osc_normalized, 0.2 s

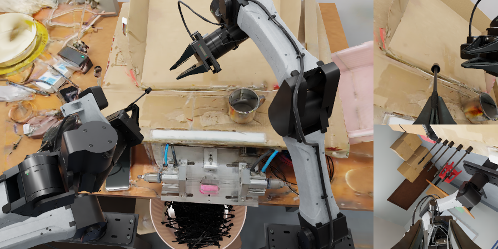R 334 68 294, -42 82 -39, -50 -56 -66, 23. L 209 153 308, 93 -19 -32, 4 -80 60, 3. Camera -81 -4 778, 48 7 -87, 7 -100 -4

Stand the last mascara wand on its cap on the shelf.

[0.002, -0.003, 0.004, 0.003, 0.002, -0.002, 0.51, 0.017, 0.003, -0.043, 0.078, 0.226, 0.012, 1.00]
